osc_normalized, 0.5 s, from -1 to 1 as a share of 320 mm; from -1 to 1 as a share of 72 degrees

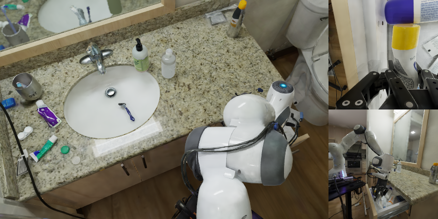R 65 -579 -92, -26 7 -96, 84 -48 -27, 34. Camera 195 -18 979, 26 -33 -91, -78 -62 0

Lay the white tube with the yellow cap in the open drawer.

[0.000, -0.002, -0.002, 0.000, 0.000, 0.000, 1.00]
